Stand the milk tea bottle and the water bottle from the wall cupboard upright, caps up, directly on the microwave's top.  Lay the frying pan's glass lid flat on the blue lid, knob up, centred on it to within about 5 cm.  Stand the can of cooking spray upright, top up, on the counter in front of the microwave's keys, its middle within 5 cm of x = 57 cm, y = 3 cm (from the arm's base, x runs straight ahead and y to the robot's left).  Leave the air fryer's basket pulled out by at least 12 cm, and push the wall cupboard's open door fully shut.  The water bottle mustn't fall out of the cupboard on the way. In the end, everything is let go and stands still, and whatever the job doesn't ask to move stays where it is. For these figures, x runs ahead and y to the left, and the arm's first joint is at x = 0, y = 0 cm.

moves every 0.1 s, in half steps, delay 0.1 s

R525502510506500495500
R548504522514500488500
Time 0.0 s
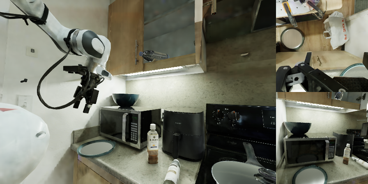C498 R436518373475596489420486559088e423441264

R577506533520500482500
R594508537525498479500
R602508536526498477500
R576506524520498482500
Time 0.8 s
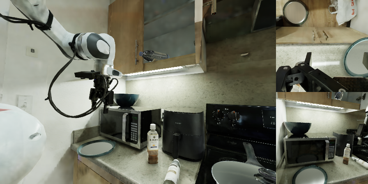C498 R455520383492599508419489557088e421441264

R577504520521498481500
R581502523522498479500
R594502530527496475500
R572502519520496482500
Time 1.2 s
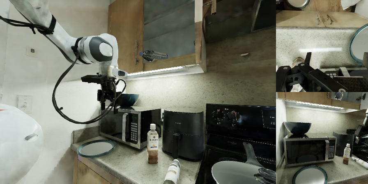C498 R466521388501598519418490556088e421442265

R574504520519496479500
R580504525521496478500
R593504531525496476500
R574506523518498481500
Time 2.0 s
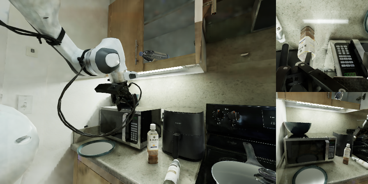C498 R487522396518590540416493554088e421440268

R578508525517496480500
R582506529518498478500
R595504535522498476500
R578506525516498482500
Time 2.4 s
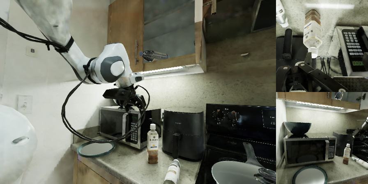C498 R497523401526584549415495553088e425438274

R574518530513498482500
R569522534512496484500
R565524539512496484500
R559524537509496487500
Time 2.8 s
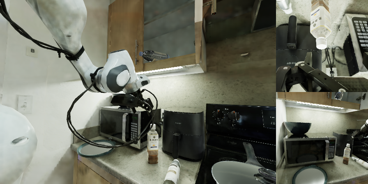C498 R507525405532577555415498553088e430436281

R547516534507496490500
R537512534505498493500
R530508534503498495500
R527506531503498495500
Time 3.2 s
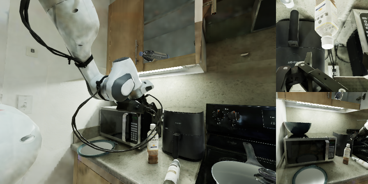C498 R513530408534575557415499553088e436435288

R524506529
R523506526
R523506523
R523506523
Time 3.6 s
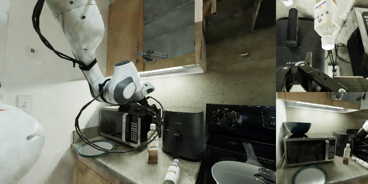C498 R514532410535574558415499552088e439435292

R522504521
R519500518
R517496514
R515492513
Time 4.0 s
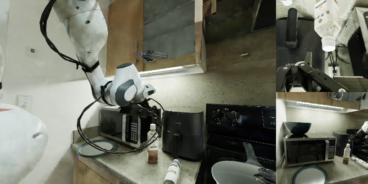C498 R515534412535574558415499552088e441435294

R515490510
R513490509
R513490509
R511492508
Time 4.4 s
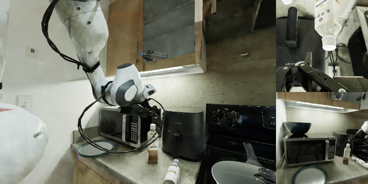C498 R516533412535574558415499552088e441435295

R508496506
R503498502
R502500501
hold
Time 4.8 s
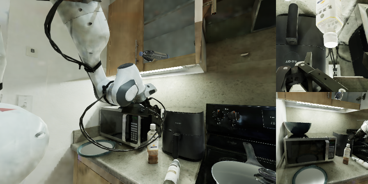C498 R517532413535573558414500552088e442435296

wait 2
R508518503
R517538504
R522550513500502500500
R523552519
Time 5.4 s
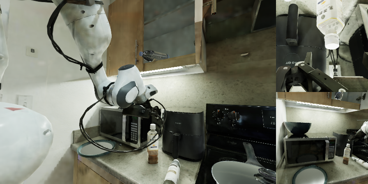C498 R519535413535573559415499552088e444435297

R518536523
R514526525
R513520524
R509518521
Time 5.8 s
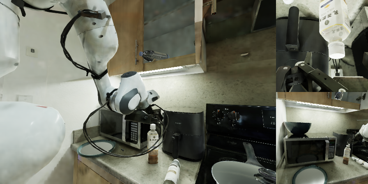C498 R522541416536573558415501552088e449437303

R507518517
R502514514
R501514513
R500514514
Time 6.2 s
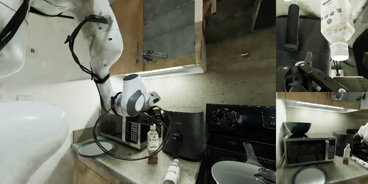C498 R524543418537573558414502552088e451438307

R496516512
R496516509
R494516505
R493516500
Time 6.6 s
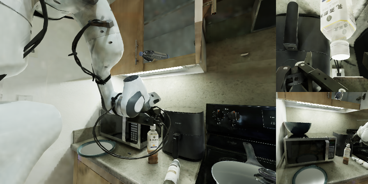C498 R524543420538572559415501553088e452438309

R494516498
R495518497
R495518497
R493516500499500504460
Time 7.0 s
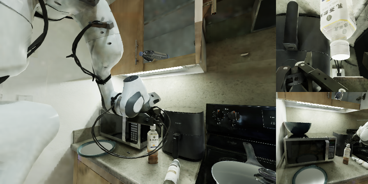C498 R525543420538572558415502553088e452438310

R493516500499498504460
R493514500499498504460
R496512499500498503460
R497508498499500502460
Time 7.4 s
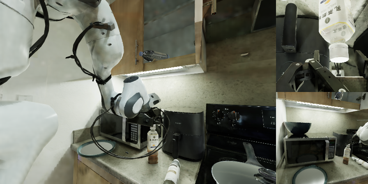C498 R524544420537573558415500553060e453438310

R500504497500500500460
R498500499500500500460
R498498499500500500465
R500498500500500500469
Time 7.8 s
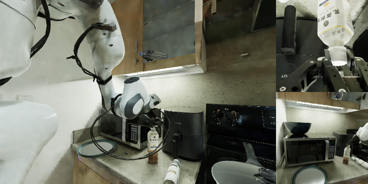C498 R524545420536573558415500552031e454439309

R500498500501500498469
R498472499500500497469
R497466500500500500490
R500460500e479492475
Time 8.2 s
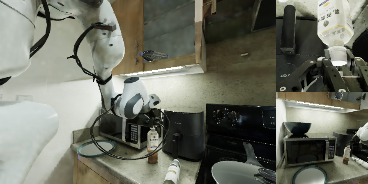C498 R523545421535573559414500552031e454439309

R505458493e476490475
R507468490496506499490e475492480
R497462493496504502490e475490473
R492452494494504501490
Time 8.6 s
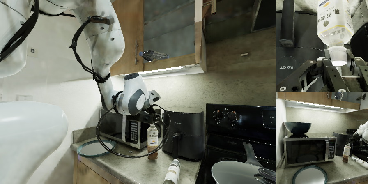C498 R523539421535571561414499551031e452438306

R490454493494504501490e474490464
R479420492494504501490e470488432
R464384492496504502490e463488400
R455352488497506500490
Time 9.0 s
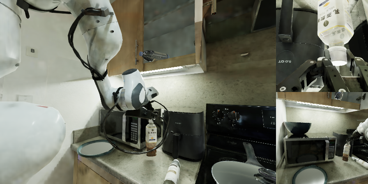C498 R520534422535572560414500550031e449437301

R447336485499506502490
R441342480499506502490
R436354479496506502490
R438364480496506502490
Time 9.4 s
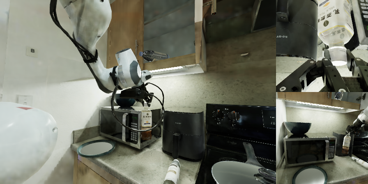C498 R512510422535571561413500550031e443436285

R441366483496508502490
R443368487495508504490
R441368493495508504490
R438370500495506504490
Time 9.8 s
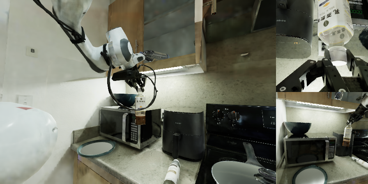C498 R502488420536571561414501550031e439438272

R434384534495504507490
R433398563495504507490
R446436589495502507490
R462470605495504507490
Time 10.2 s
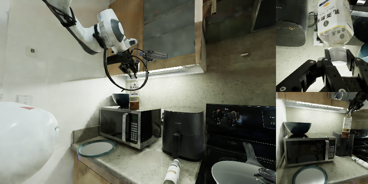C498 R492469422536570562413502549031e438438270

R475496615493504507490
R489510592493504507490
R490512594493504507490
R489512595494504505490
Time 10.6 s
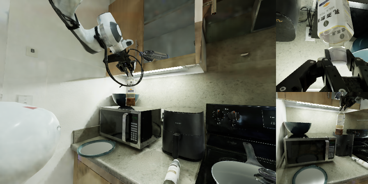C498 R487465435535571562412501548031e439436280

R485510604495504507490
R488510587497504505490
R487512594497504505490
R487512598497504505490
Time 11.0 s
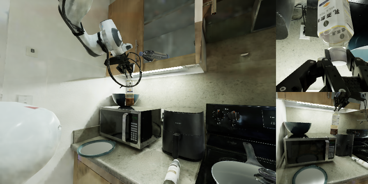C498 R485466446534571562412502547031e440435291

R484510609497502505490
R487510591497504505490
R486512596497502505490
R486514600497502505490
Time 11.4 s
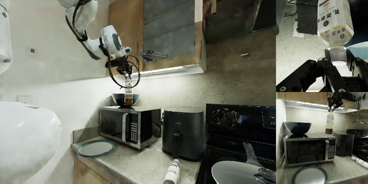C498 R482466458533571562411501545031e440436301

R483512608497502505490
R488514590495502504490
R487516594493502503490
R487516598493500503490
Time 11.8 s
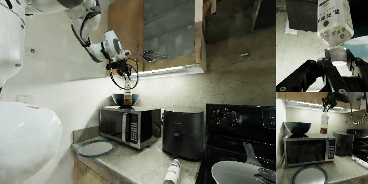C498 R480466469532571563411500545031e440438312

R483514608493500503490
R485514590493500503490
R486518588
R488520582494500501490
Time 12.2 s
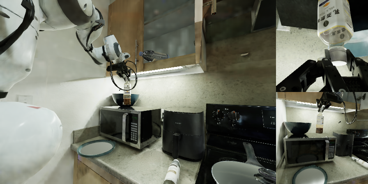C498 R477467480531571563410500544031e440441323

R489520578
R490520566
R493530549
R496536534495500504490
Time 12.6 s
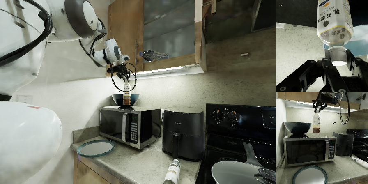C498 R476468489531571563410500543031e440445331

R498538520495500504490
R498536516
R500532514
R501534513
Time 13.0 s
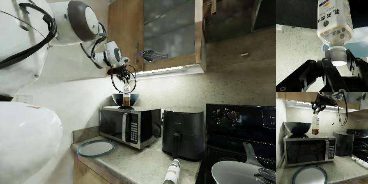C498 R475471491530572563410501543031e440446334

R501536513
R499538512
R500534510
R500530510
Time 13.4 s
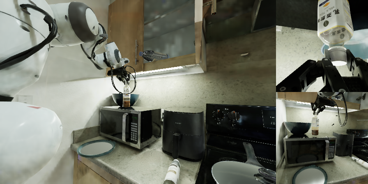C498 R475473492530572562410501543031e440447335

R501526508
R500524507
R500522507
R500524507
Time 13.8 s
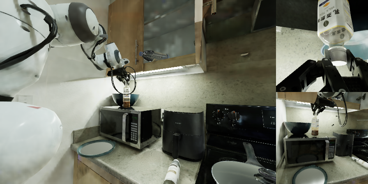C498 R475473492530572562410501543031e440447335

R501520506
R501514506
R503506502
R503506500
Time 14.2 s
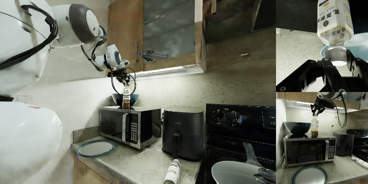C498 R475476493530573562410500543031e440447335

R502506501
R500506500
R500506500
R500506500
R500506500
R500506500
R500504500
R500504500498500499540
R498504499498500499540
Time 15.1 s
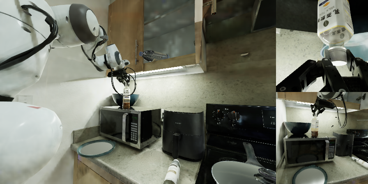C498 R475476493530573562410500543031e440447336

R500502497498500499540
R498496496500500500532
R487476474500500500523
R476460451501500498513
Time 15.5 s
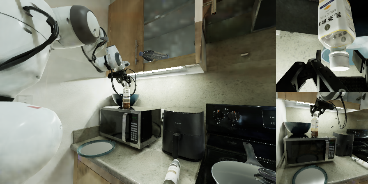C498 R475478493530573561410500543063e440447336

R467446425502502501500
R462438405
R463436390
R474452405
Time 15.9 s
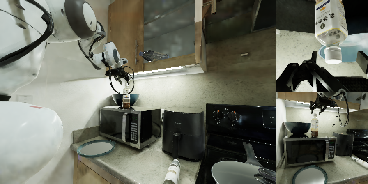C498 R471472488529572563410499543072e439444330

R487440393501508506517
R500424380505514513517
R520402372509524521513
R534386365514528529500
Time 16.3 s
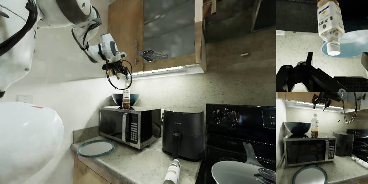C498 R470464477528572563412494546086e439439319

R542380368516530533500
R546384373518532537500
R545388378517532539500
R544390382518532540500
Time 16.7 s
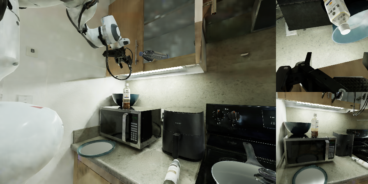C498 R477446461527570566422476558088e440436305

R544388386518532540500
R544386389518532540500
R543382391518532540500
R544378394517532539500
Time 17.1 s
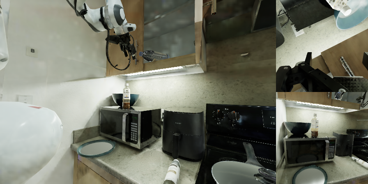C498 R486430446524568569439455565088e441435295

R549382410518532537500
R556390424516530536500
R545426461511522525500
R530460489506514516500
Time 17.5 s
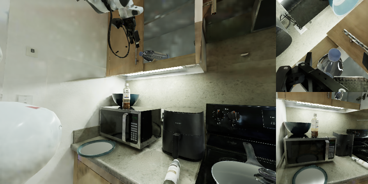C498 R494414433522565573459439567088e442435291

R514484512500508507500
R508496520498504503500
R508494520
R508490516
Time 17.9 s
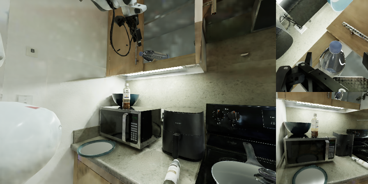C498 R497414434521565573464436568088e443435293

R509486511
R507484507
R506482502
R504480498
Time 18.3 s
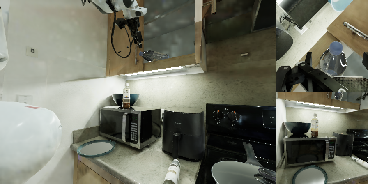C498 R499415437522566572465436569088e443435296

R501478496
R501478496
R499478494
R499484494
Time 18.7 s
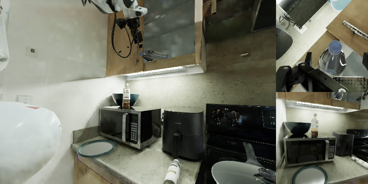C498 R499414437522565572465436568088e443435296

R499492494
R500498497
hold
hold
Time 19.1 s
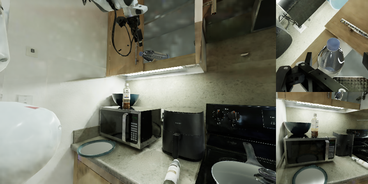C498 R499412437522565573465436568088e443435297

hold
hold
hold
hold
R503510510
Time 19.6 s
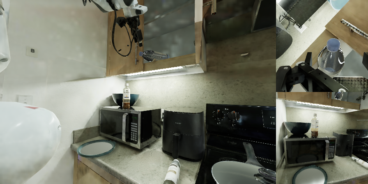C498 R499412437522566572465436569088e443435297

R504522522
R509534539
R513540548
R514538549
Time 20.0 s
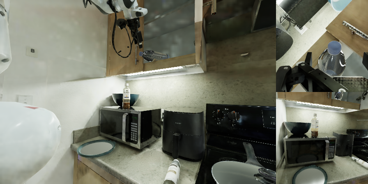C498 R499415439521567571465437569088e443435299

R513526536
R514520529
R513514524506500499500
R511514523507500500500
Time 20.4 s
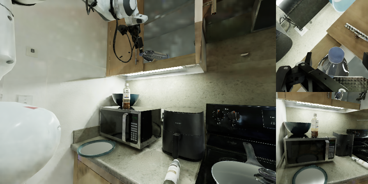C498 R500420445521568571465438570088e444436303

R509514521506500499500
R508510516506500499500
R508510516
R508510516506500499500
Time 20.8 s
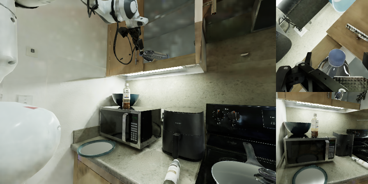C498 R501422447521567571465438570088e444436304

R508510516506500499500
R508508513506500499500
R506506512506500499500
R506504509507500497500
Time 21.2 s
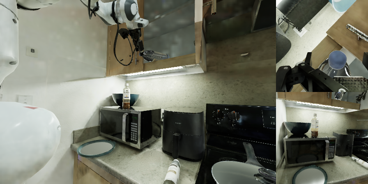C498 R501423448521567571465437570088e444436305

R505502506507500497500
R505502506
R505504503
R505504503504500498460
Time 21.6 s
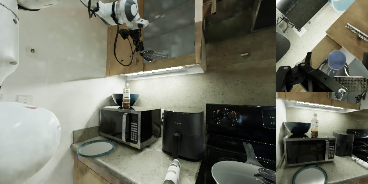C498 R502423449521567571465437569088e444436305

R503506502503500500460
R500504500503500500460
R496502499502500501460
R492500497500500500460
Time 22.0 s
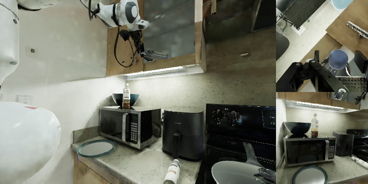C498 R503424450522565572465436569059e444436305

R493498495500500500460
R496498495500500500460
R499500494500500500465
R502500497500502500468
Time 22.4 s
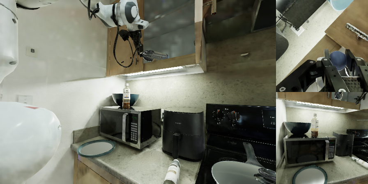C498 R502424450521565573465436568032e444436305

R503500500500502500468
R502500501500502500468
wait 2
R492482484
R479464468
